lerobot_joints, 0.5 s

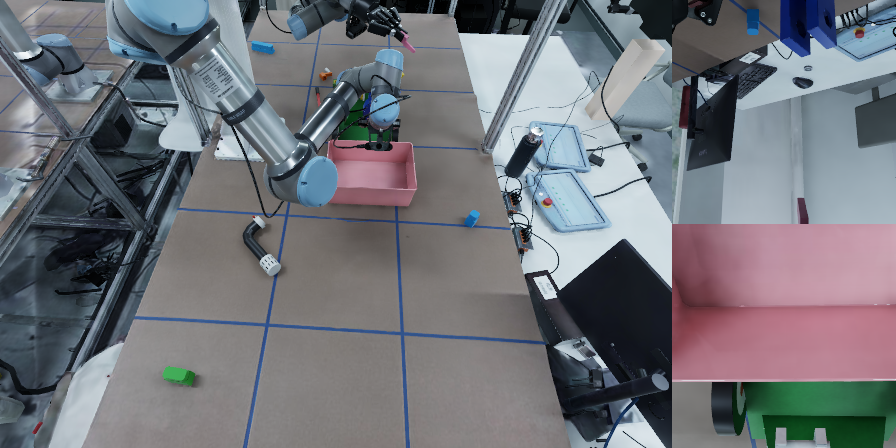R joints 49 -45 91 -231 223 -3, 513 -139 205, 2 68 -73, -100 2 0, 49. L joints -31 -140 -106 -127 -68 149, 556 -71 489, 77 -56 -29, 59 81 0, 14. Camera 420 -1132 1012, -3 57 -82, 100 5 0
{"right_j1.pos": 48.7, "right_j2.pos": -44.6, "right_j3.pos": 91.0, "right_j4.pos": -231.2, "right_j5.pos": 223.3, "right_j6.pos": -3.1, "right_grip.pos": 56, "left_j1.pos": -31.4, "left_j2.pos": -139.7, "left_j3.pos": -105.8, "left_j4.pos": -126.7, "left_j5.pos": -68.2, "left_j6.pos": 149.1, "left_grip.pos": 16}

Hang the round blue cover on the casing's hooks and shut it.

{"right_j1.pos": 48.7, "right_j2.pos": -44.6, "right_j3.pos": 91.0, "right_j4.pos": -231.2, "right_j5.pos": 223.3, "right_j6.pos": -3.1, "right_grip.pos": 10, "left_j1.pos": -39.5, "left_j2.pos": -155.2, "left_j3.pos": -93.3, "left_j4.pos": -107.1, "left_j5.pos": -80.1, "left_j6.pos": 165.7, "left_grip.pos": 0}
